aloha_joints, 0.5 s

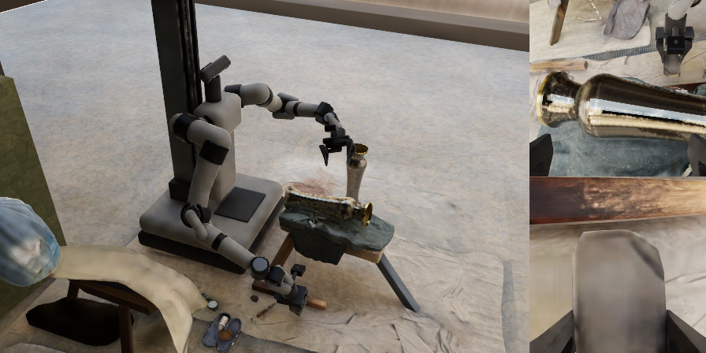R joints 4 37 4 -87 -37 -13 -70, 483 -320 72, 16 33 -93, 99 -5 16, 49. L joints -10 56 -3 -137 24 23 -57, 497 62 445, 24 -85 -47, -95 -10 -30, 79. Torso joints 28. Base. Camera 798 -1384 1372, -31 76 -56, 93 38 0
[-0.172, 0.969, -0.048, -2.386, 0.427, 0.398, -1.003, 0.88, 0.067, 0.643, 0.072, -1.515, -0.650, -0.233, -1.223, 0.55, 0.028, 0.000, 0.000, 0.000]

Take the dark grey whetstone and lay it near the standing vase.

[-0.173, 0.973, -0.049, -2.386, 0.429, 0.396, -1.001, 0.89, 0.151, 0.748, 0.179, -1.830, -0.514, -0.066, -1.392, 0.09, 0.028, 0.000, 0.000, 0.000]
